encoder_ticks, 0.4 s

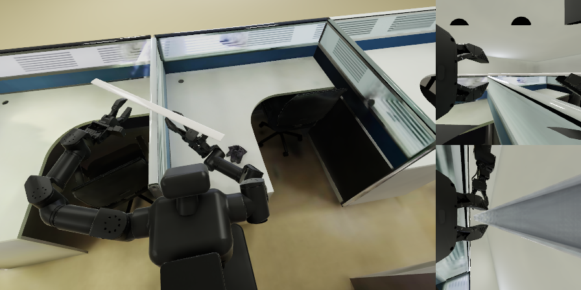R joints -35 -19 55 -79 -40 -43 7, 553 63 379, 53 62 58, 76 -65 -1, 46. L joints -100 72 -103 -86 -1 -16 6, 667 285 395, 86 -50 0, 0 0 -100, 60. Camera -225 -68 1200, 56 -9 -83, -17 -99 -1
1653,1828,2671,1153,1594,1554,2127,46,905,2866,879,1064,2037,1866,2111,60

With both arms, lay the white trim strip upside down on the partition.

1653,1828,2671,1153,1594,1554,2127,0,922,2698,879,1244,2068,1850,2121,60
